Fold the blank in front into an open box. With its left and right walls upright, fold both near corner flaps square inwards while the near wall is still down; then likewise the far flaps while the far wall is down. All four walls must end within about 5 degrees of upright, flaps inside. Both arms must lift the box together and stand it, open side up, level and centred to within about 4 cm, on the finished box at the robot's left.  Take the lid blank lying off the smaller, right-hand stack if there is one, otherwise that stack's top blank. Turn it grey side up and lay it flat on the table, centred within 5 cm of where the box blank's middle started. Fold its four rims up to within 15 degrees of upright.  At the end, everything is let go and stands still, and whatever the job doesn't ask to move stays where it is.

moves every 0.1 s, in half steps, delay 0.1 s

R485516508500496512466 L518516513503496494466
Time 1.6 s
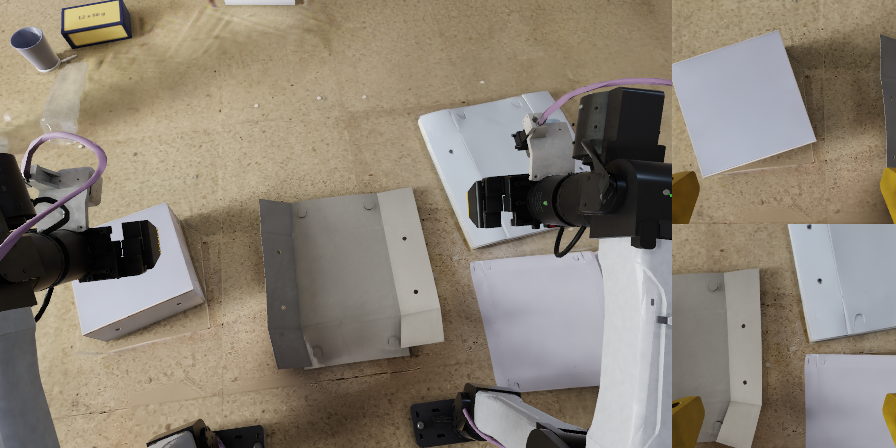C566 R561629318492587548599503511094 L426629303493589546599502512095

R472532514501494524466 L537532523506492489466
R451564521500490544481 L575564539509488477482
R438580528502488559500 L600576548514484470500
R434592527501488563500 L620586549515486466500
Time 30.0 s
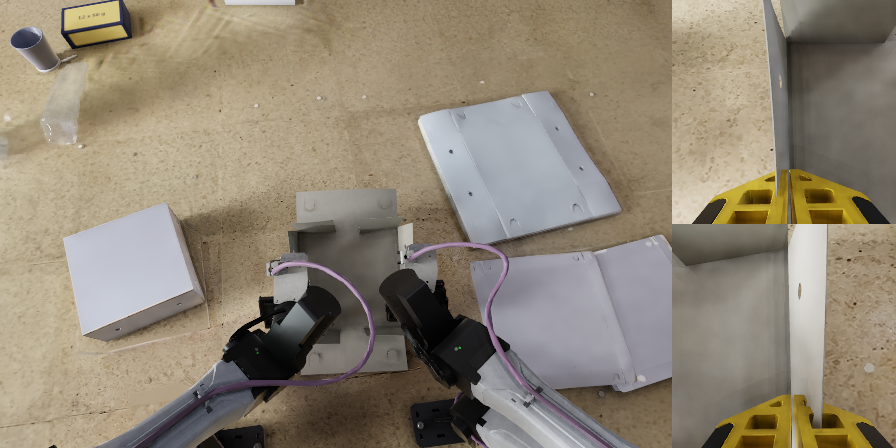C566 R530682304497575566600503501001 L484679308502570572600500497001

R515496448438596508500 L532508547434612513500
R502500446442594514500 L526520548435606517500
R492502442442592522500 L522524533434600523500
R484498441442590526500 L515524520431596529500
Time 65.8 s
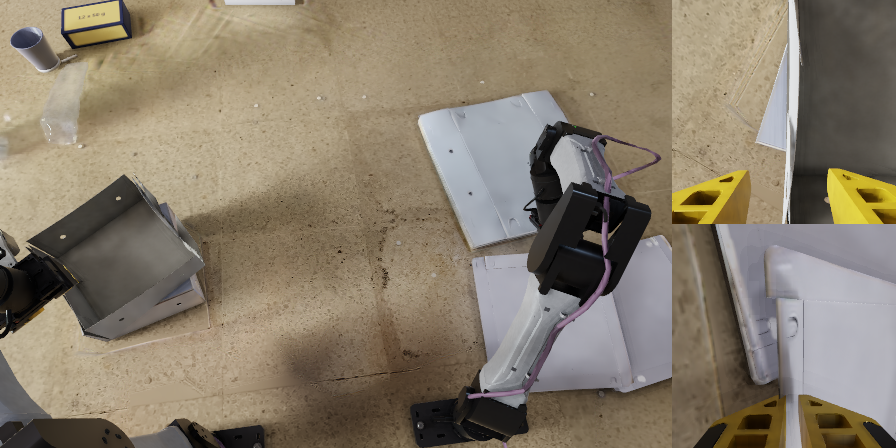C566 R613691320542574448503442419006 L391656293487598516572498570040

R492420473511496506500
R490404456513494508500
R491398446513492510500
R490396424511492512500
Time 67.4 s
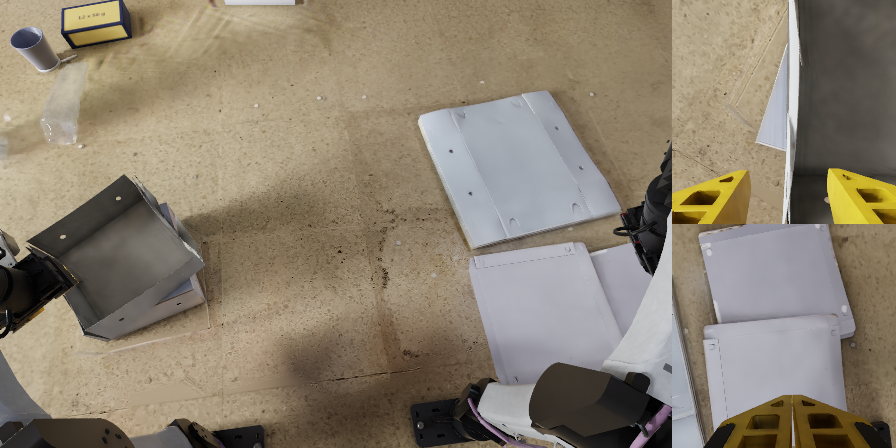C566 R613636299551586495505491401000 L391656293487598516572498570040

hold
hold
R502522516494500499524
R503540535492502499524
R503580563484502502514
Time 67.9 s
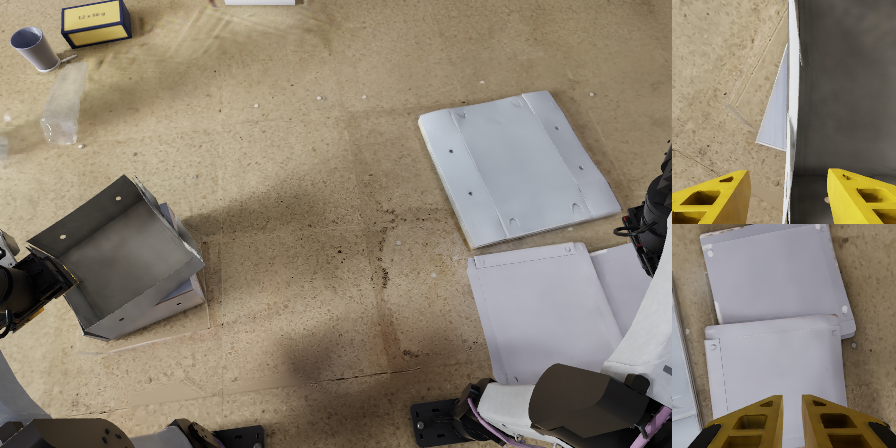C566 R613637299552586495505491400016 L391656293487598516572498570040

R504614587475504505500
R503636597469502506500
R499640595467500505500
R495632582465500505500
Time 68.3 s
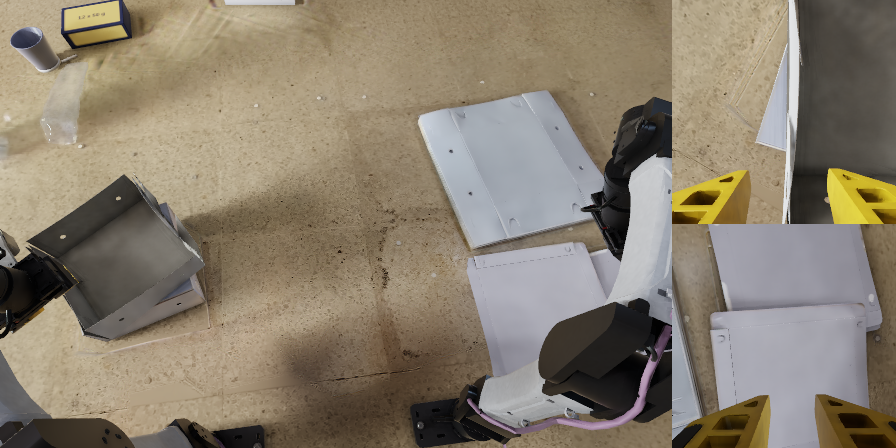C566 R612657315546587484507478403023 L391656293487598516572498570040

R493624576463500505500
R501614579471500502500
R505610579480498499500
R502586541484498498500
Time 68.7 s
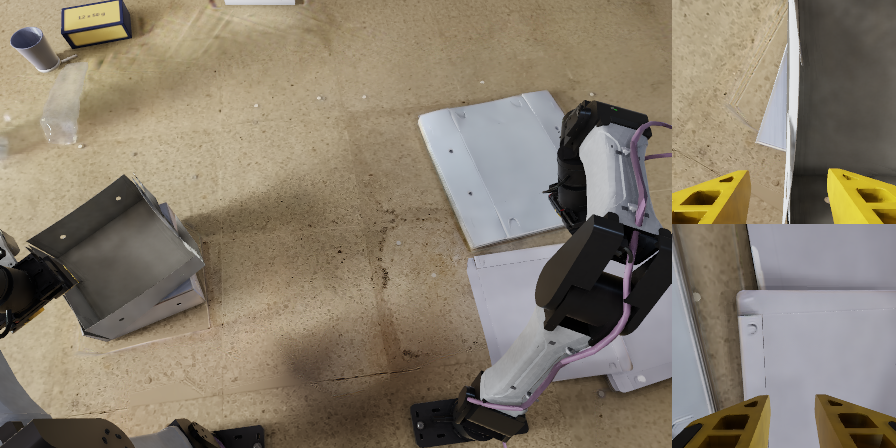C566 R611678328542586472510465407023 L391656293487598516572498570040

R500564512486496498500
R499534494488498496500
R500520488488498496500
R500516488488498496500
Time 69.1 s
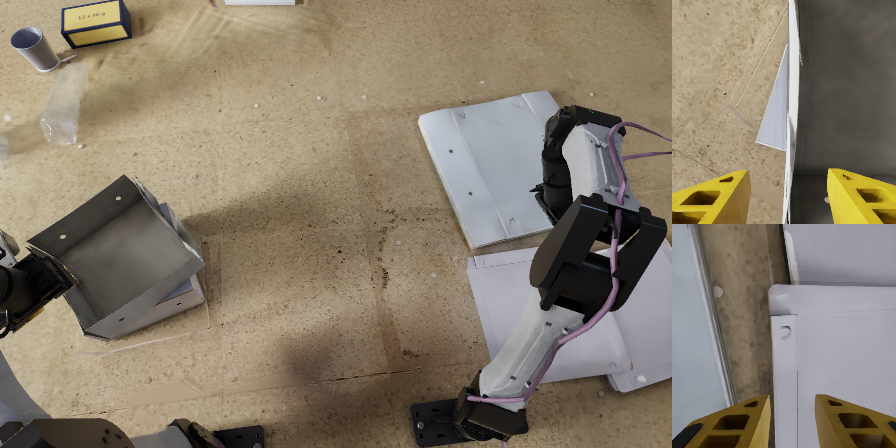C566 R611684331542586471510464407023 L391656293487598516572498570040

R500514488488498496500
R500514486486498498500
R500512486486498498500
R498512488488498498500
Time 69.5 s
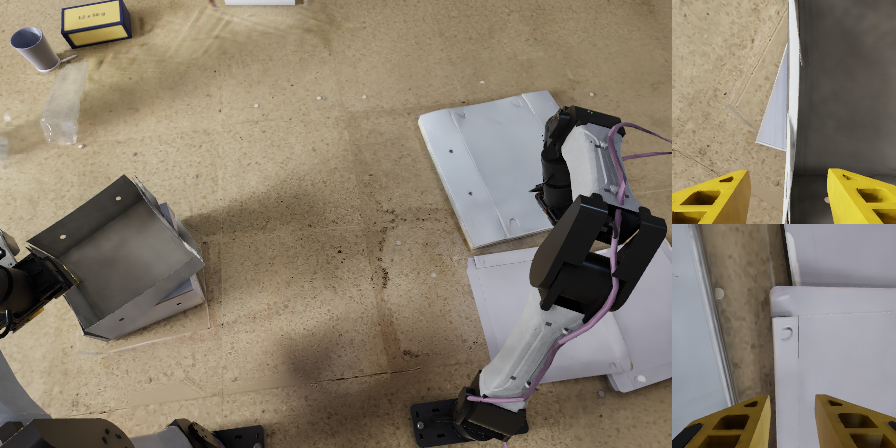C566 R612684331543586471510464407023 L391656293487598516572498570040

R498512488488498498500
R497508490492500501500
R499504494
hold
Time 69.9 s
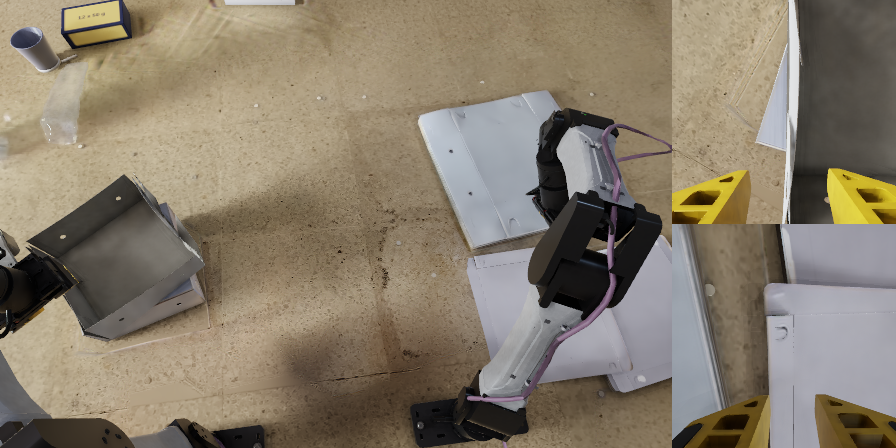C566 R611686330543584468511460409023 L391656293487598516572498570040

hold
hold
hold
hold
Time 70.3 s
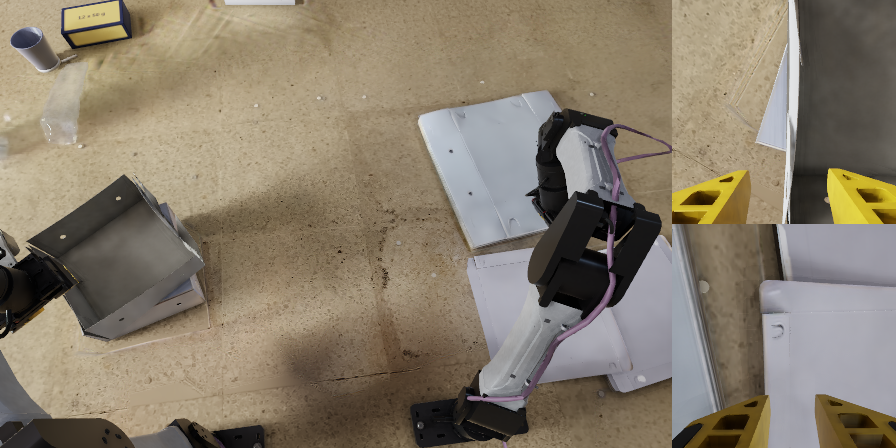C566 R611686329543584467511459410023 L391656293487598516572498570040

hold
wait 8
R500512498494500497500
R503522496491502495500
R507542493481504493500
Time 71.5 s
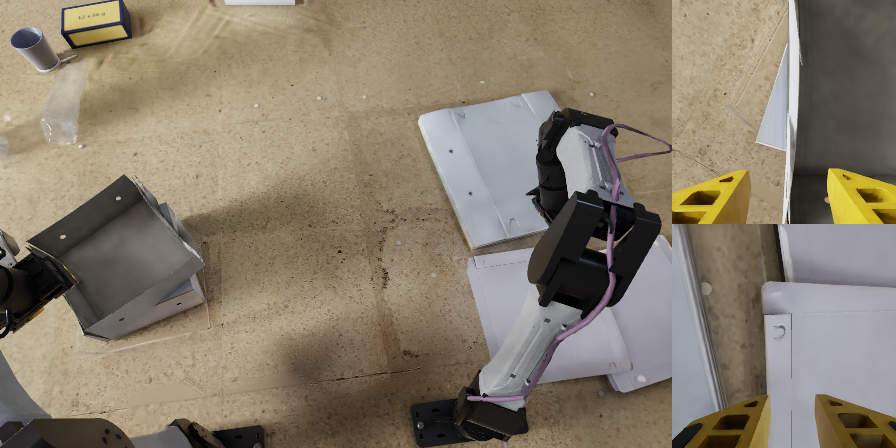C566 R611687330543584466510458410023 L391656293487598516572498570040

R508552489475504490500
R508550489477502493500
R504540488482498496500
R502520488486498496500
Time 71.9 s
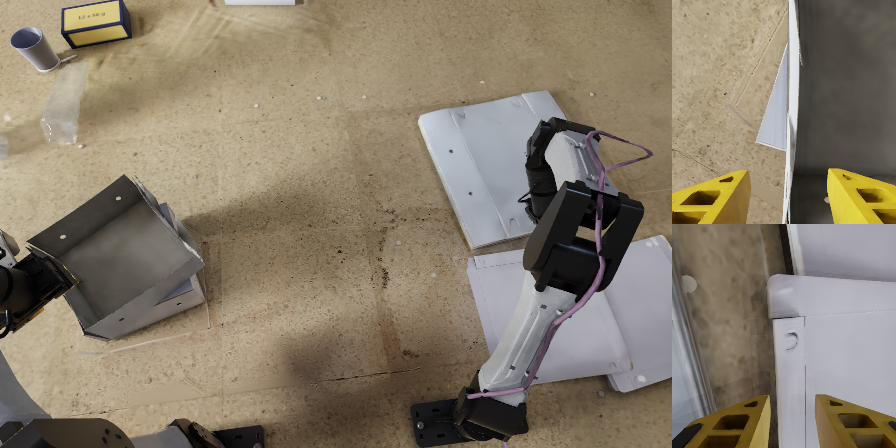C566 R612697328543578455507448415023 L391656293487598516572498570040

R502510488488498496500
R502514484488498496500
R502514484486498496500
R500514486490498497500
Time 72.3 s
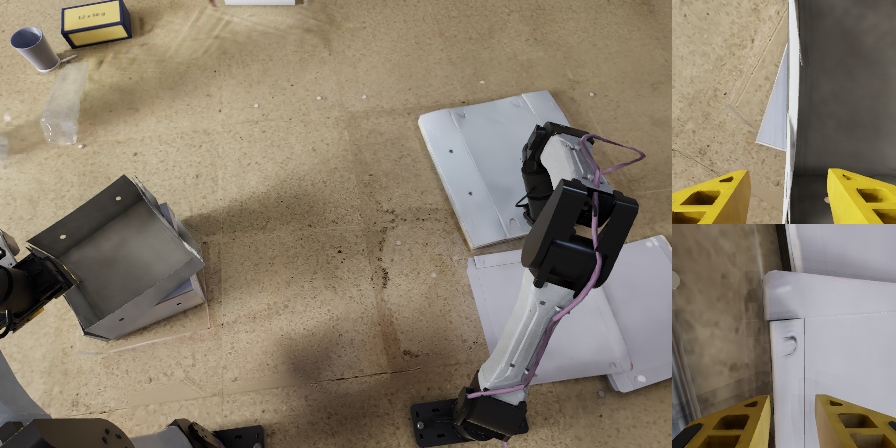C566 R613698326545576452507444417023 L391656293487598516572498570040

R498516488490500499500
R497514490494500499500
R497514492
R497512494
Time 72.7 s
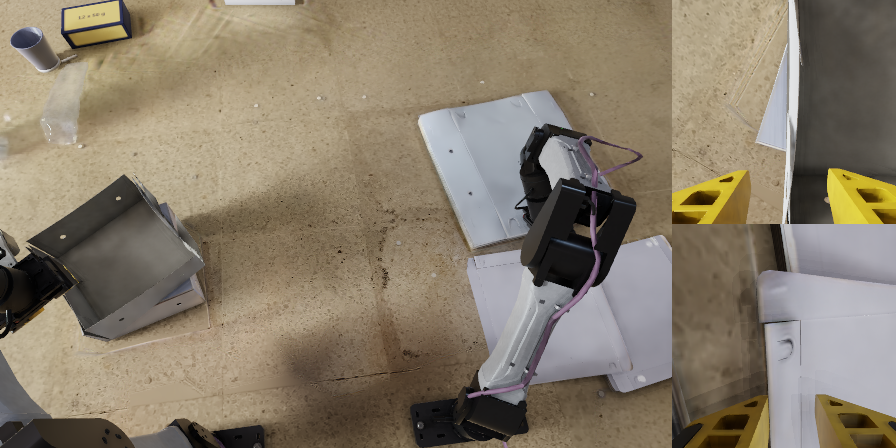C566 R613698325545574450507442419023 L391656293487598516572498570040

R497512494
R497512494
R497512494
R497510495
R498508498
R498506500
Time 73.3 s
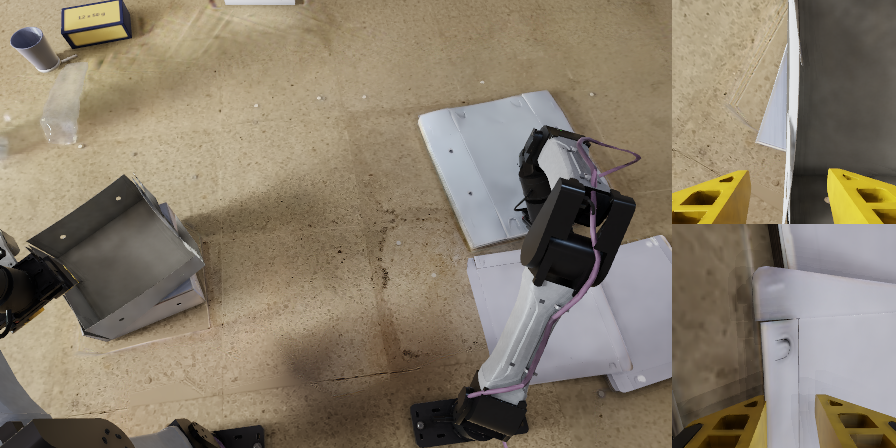C566 R613699325545573449506441420023 L391656293487598516572498570040

R498506502
R498504502
R497504504
R497504504
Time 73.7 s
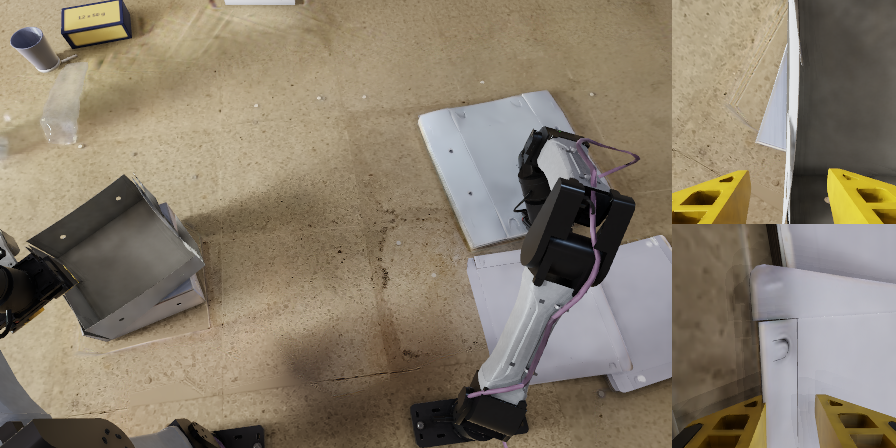C566 R613699324545573449506440420023 L391656293487598516572498570040

R497504504
R499504504
R499504504
R499504504
R499504504
R499504504
R499502504502500500495
R498500502502500502495
R500500502500500502494
R498496500500500502494
R498496500500500502494
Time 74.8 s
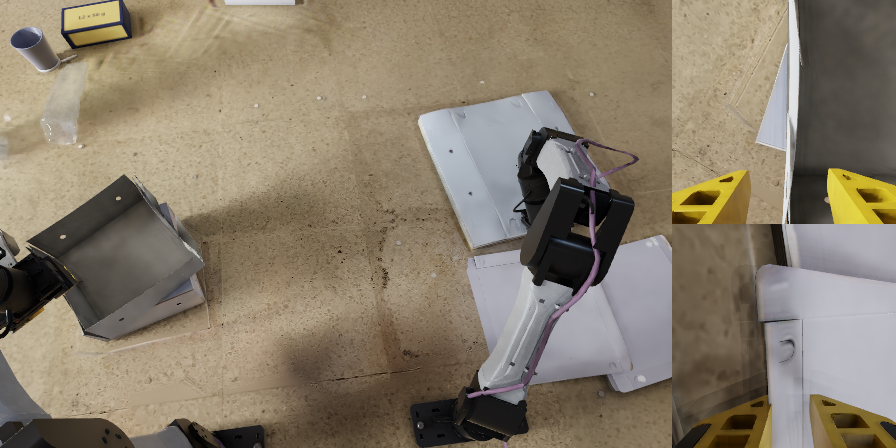C566 R613700324545573449506440420015 L391656293487598516572498570040

R498494500500500502495
R498494500500500502495
R498496500500500502495
R500498500502500502495
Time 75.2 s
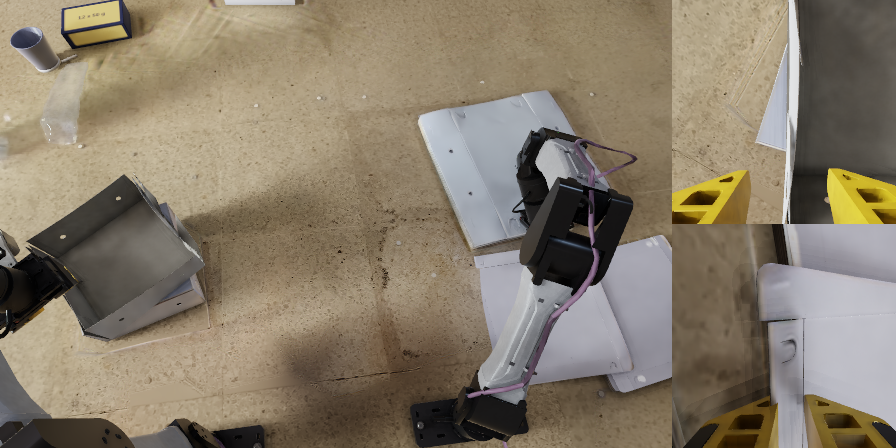C566 R613700324546573449507440420012 L391656293487598516572498570040

R500498502502502502495
R498498502502502502495
R498498502502502500507
R498488498
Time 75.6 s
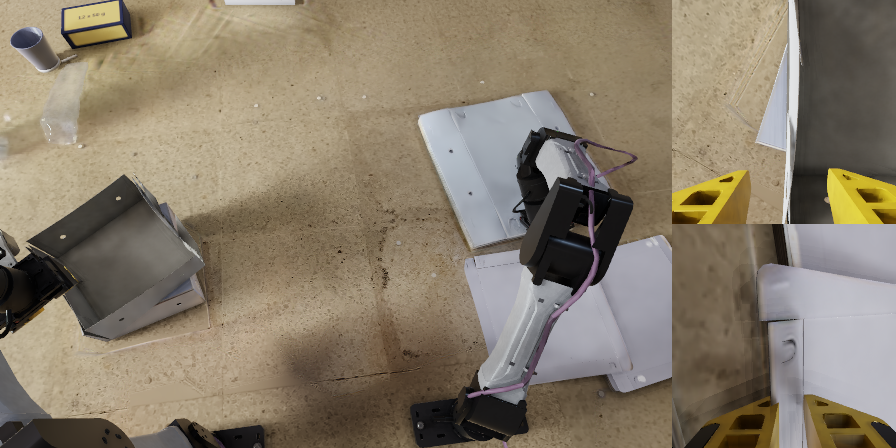C566 R613700324546573449507439421011 L391656293487598516572498570040

R497476495500502502500
R495456491
R494436487498502502500
R494416485504500501500
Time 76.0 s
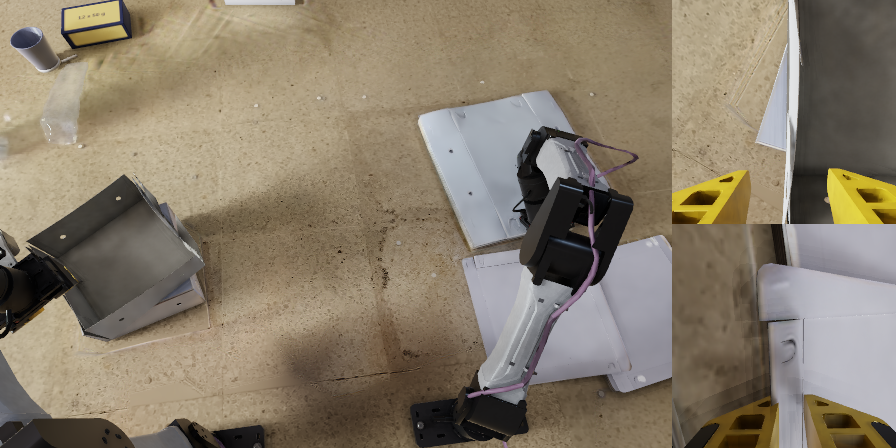C566 R612699324544573448508439421011 L391656293487598516572498570040

R496398483510498501500
R497380477514498500500
R498376467514496500500
R499380449514496502500
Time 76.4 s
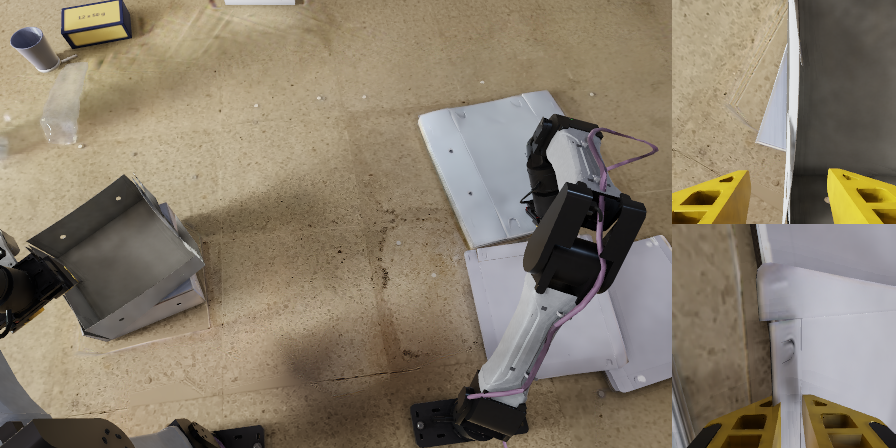C566 R611687325543579456508448415009 L391656293487598516572498570040

R500384439512494502500
R504386428512494502507
R507386422512494502500
R506392412510494501500
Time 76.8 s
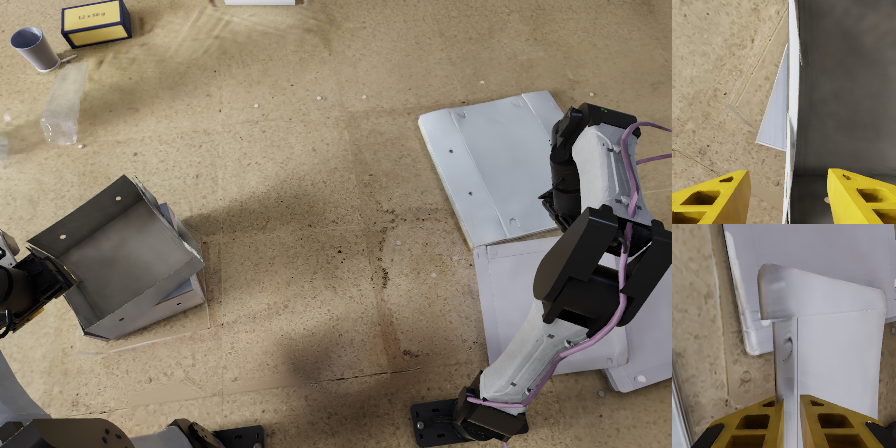C566 R610671319542584466510459409006 L391656293487598516572498570040

R505398408510494501507
R500500500500500500500
R500500500500500500500
R501516508496500499507
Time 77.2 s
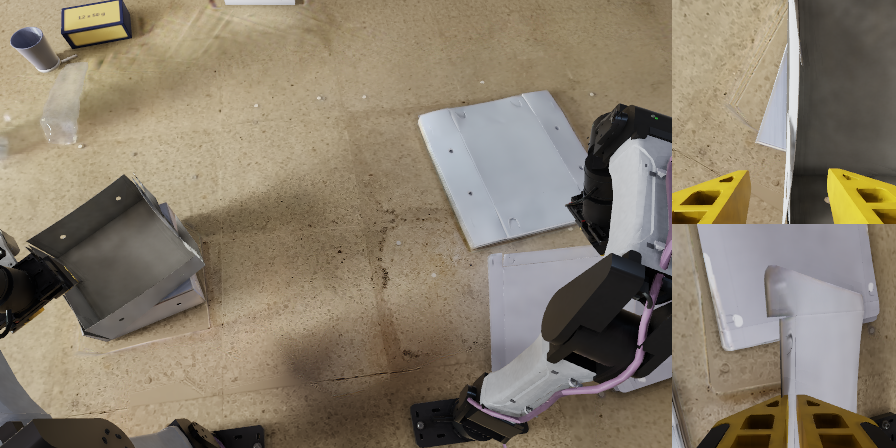C566 R611664316541587472510466407004 L391656293487598516572498570040

R502494488
R505480480
R505480480497500494500
R505480480497500494506
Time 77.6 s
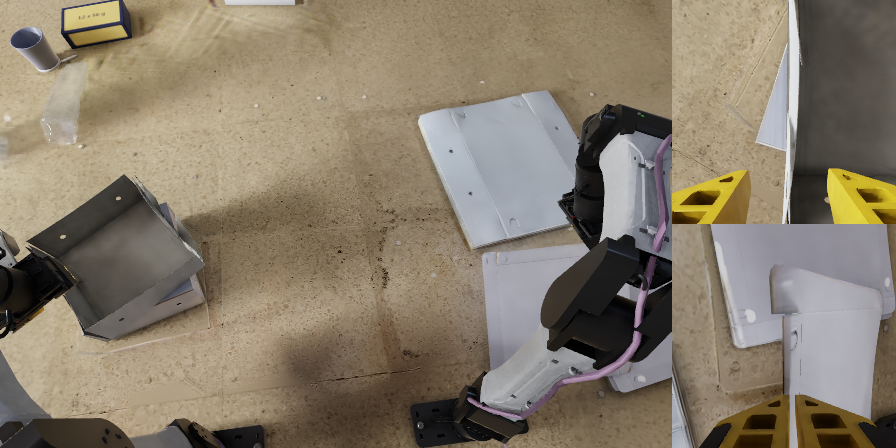C566 R611666316539588472511466407002 L391656293487598516572498570040

R505480480497500494500
R504480482497500494500
R504482482
R506488487497500495500
R505494491
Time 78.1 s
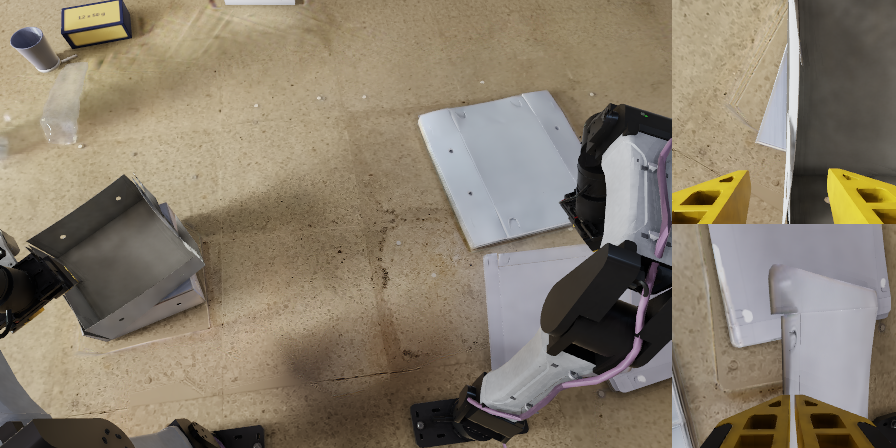C566 R610664315541587473511466406002 L391656293487598516572498570040

R505500495
hold
hold
hold
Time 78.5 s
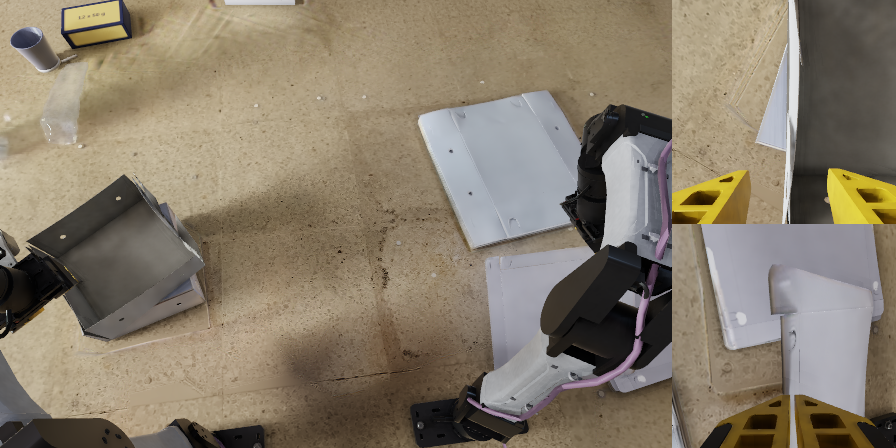C566 R611663314541587472510465407002 L391656293487598516572498570040

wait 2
R501496496
R501490492498500500500
R500480484
R501470476496500499500
R501458466
R501452462498498502500
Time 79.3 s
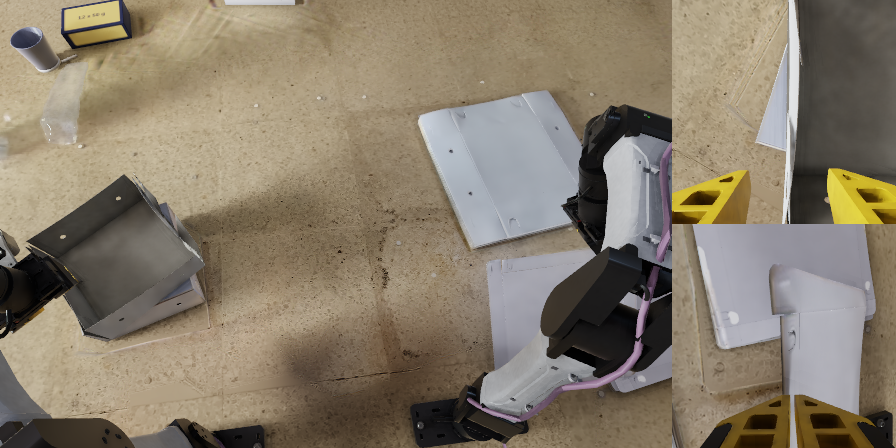C566 R611661311542586470510463408002 L391656293487598516572498570040

R504448460504496503500
R504448460508496503500
R502450460514494504500
R500456458517494506500
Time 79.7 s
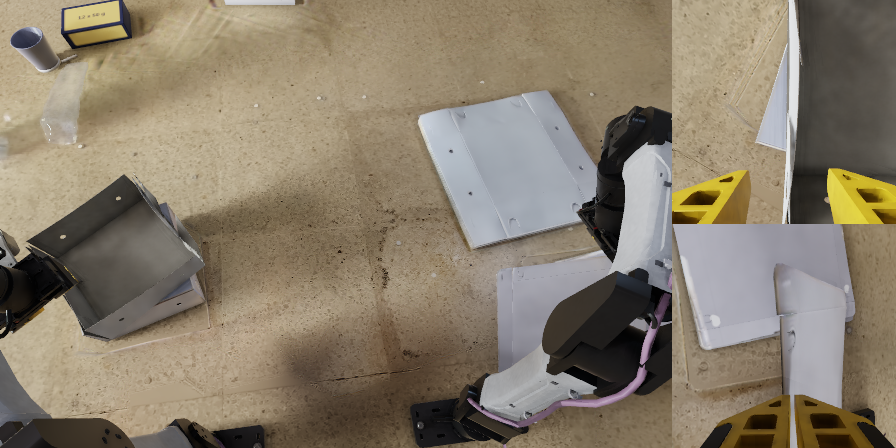C566 R612653305543586473509467406002 L391656293487598516572498570040

R498464459521492509500
R497472463525492512500
R498480471525492512500
R497486477525492510500
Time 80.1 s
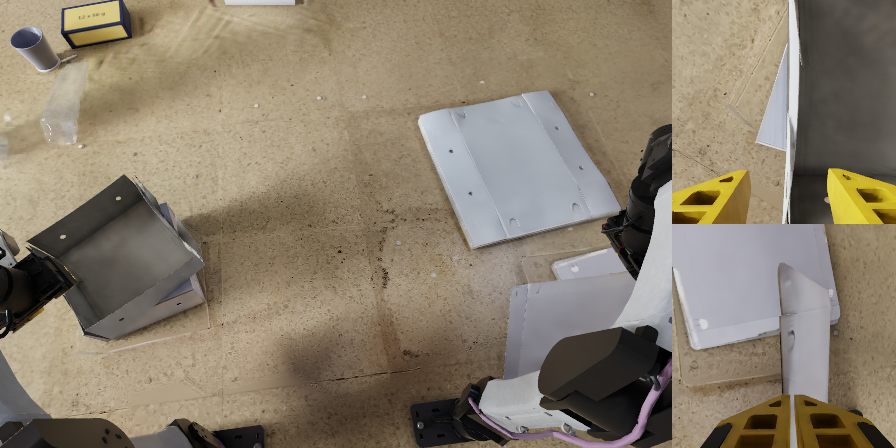C566 R613646297543588481510475404002 L391656293487598516572498570040

R496492483525490512500
R496494487525488512500
R496496487521490511500
R495498489515494508500
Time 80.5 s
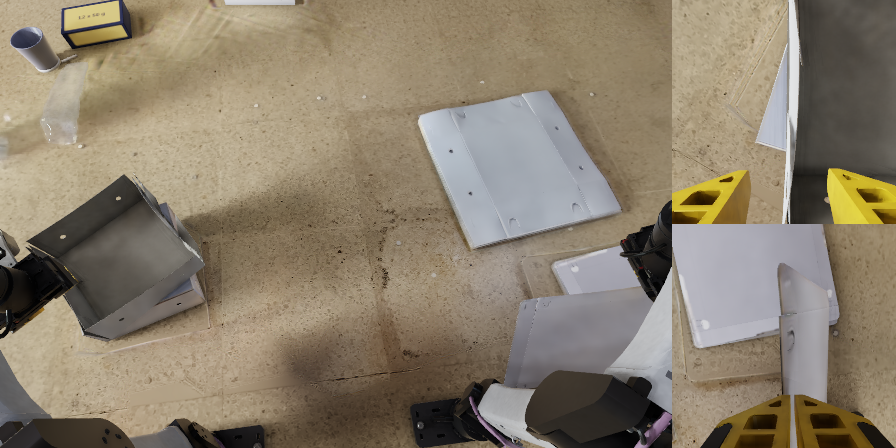C566 R613642290542591492510487401002 L391656293487598516572498570040

R496504501511494510500
R495510509507494509500
R494512513505492509500
R492512515505494509500
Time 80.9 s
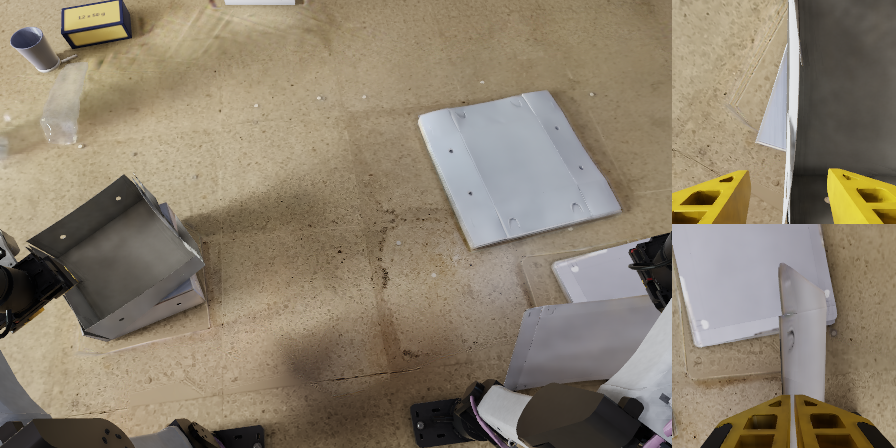C566 R614641288542591494510489401002 L391656293487598516572498570040

R492512513505494509500
R492510513505494509500
R492510511503496508500
R495506507503498506500
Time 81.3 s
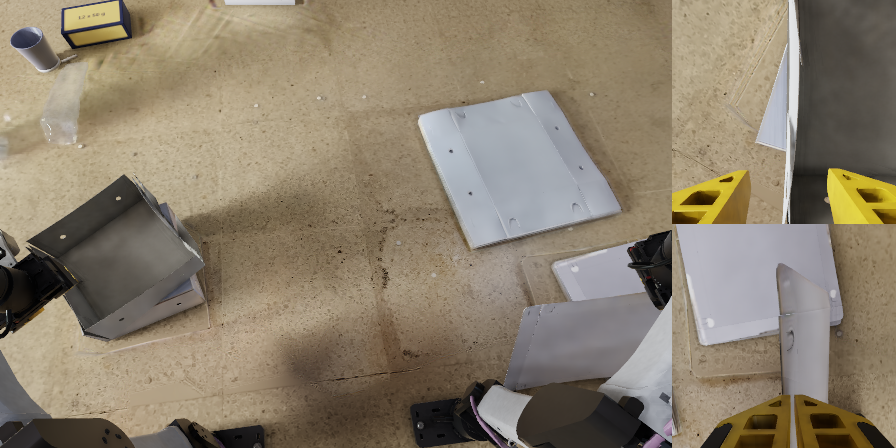C566 R613642289540591497513491401002 L391656293487598516572498570040

R495506503
R498504502
R498504500
hold
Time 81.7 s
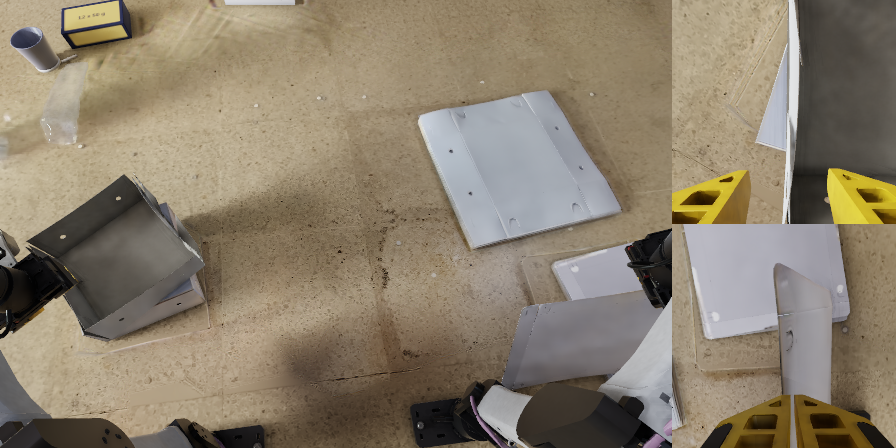C566 R612642290538593498514492401002 L391656293487598516572498570040

hold
R504500501
R504500501
R504500501
R504500501
R504500499
R504498499
R505502497498500498514
R505506497498500498506
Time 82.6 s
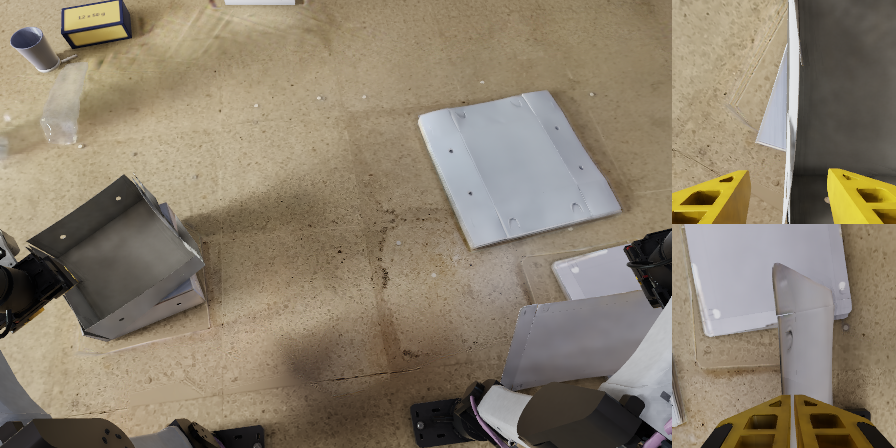C566 R612643290537593497514492401006 L391656293487598516572498570040

R505510495
R506508497
R508504499503500494500
R510500501505500493500
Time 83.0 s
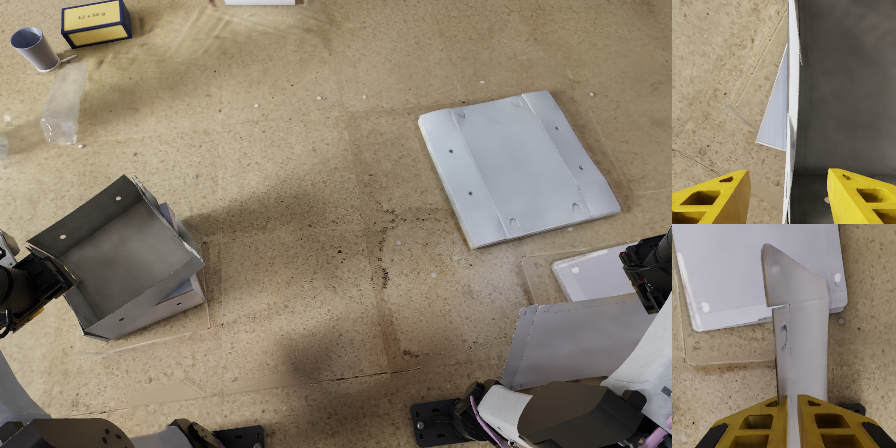C566 R611646288534594494513489402005 L391656293487598516572498570040

R510496501507500491500
R510494503507498491500
R510488503507498491500
R509484505508498489500
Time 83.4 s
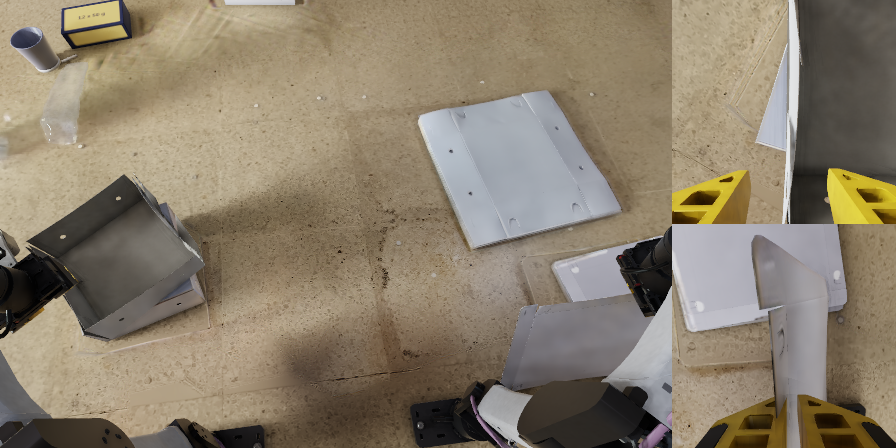C566 R612648288534594493513488402005 L391656293487598516572498570040

R508484503507498491500
R508484503507498491500
R506486503507498491500
R504490503505498495500
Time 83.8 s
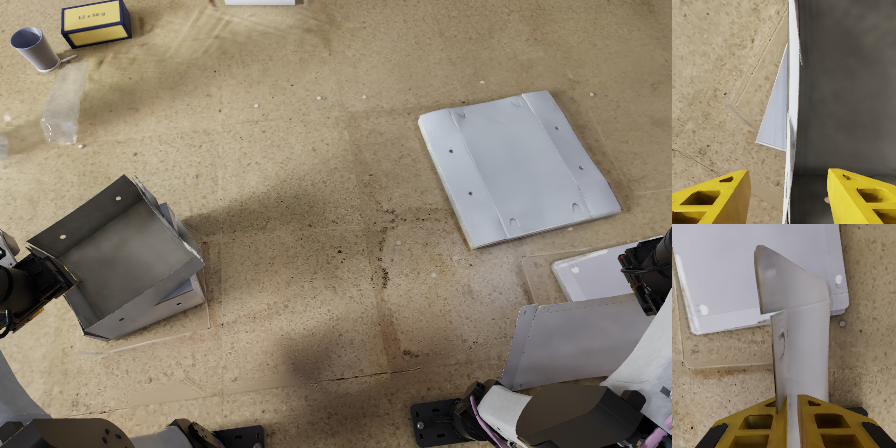C566 R612646288536593496513491401005 L391656293487598516572498570040

R504496501
hold
hold
hold
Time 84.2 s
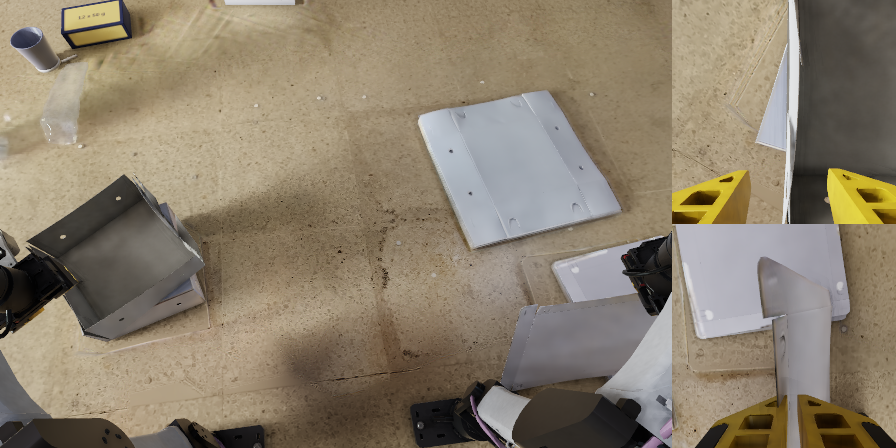C566 R613646288538593497514492401005 L391656293487598516572498570040

hold
hold
R500502502500502500495
R500502502500502500495
R500502502
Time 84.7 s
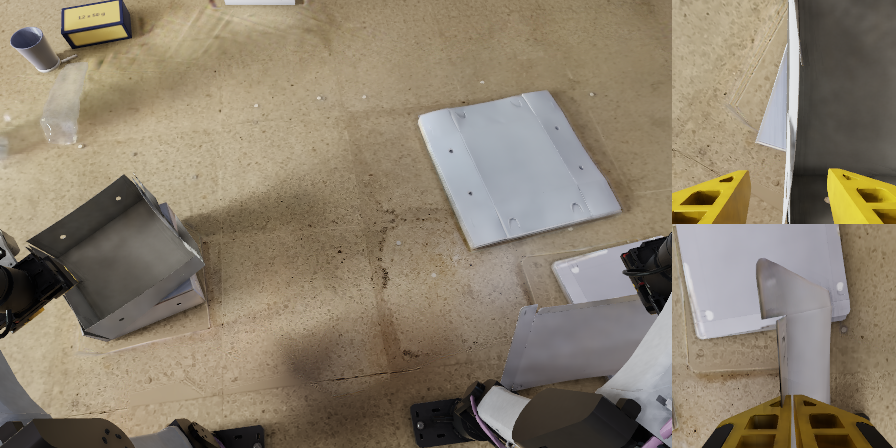C566 R613646288538592497514492401001 L391656293487598516572498570040

R499502504
R499500504
R500498502
R499482504
R499464506
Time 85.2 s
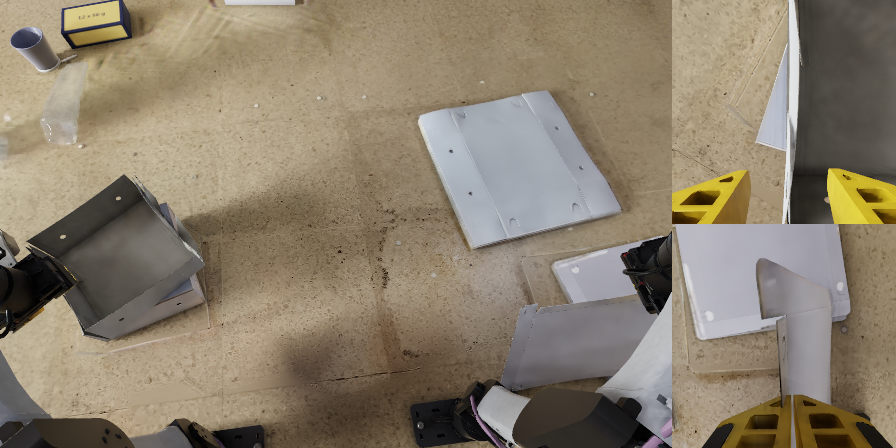C566 R613646288538593497513491401001 L391656293487598516572498570040

R499434508501502492500
R495412505502502486500
R500388514508502469500
R511376522514502458500
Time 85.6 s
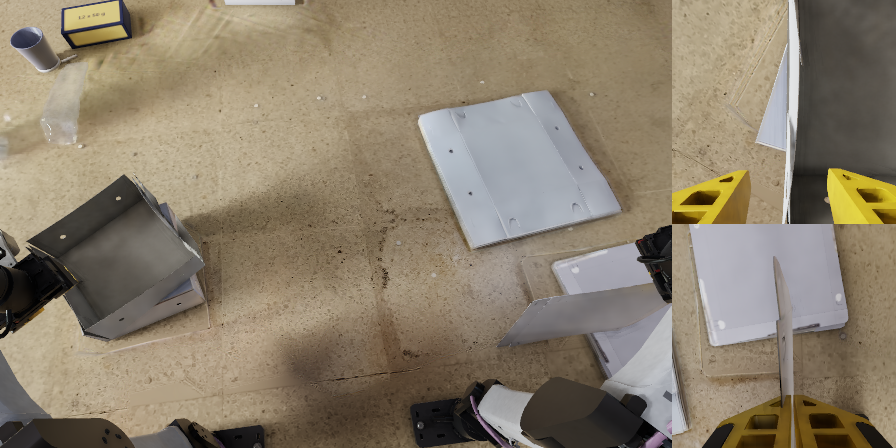C566 R614634292545589500513494401001 L391656293487598516572498570040

R506396527517500464500
R500420528515496476500
R498458518510496489500
R496482512503498496500
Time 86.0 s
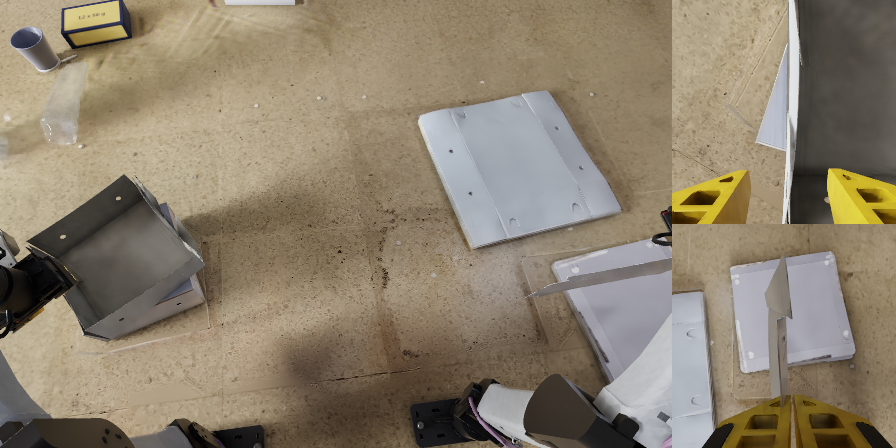C566 R615620296558581509514500401001 L391656293487598516572498570040

R497494504
R497492504
R497490504
R497488504
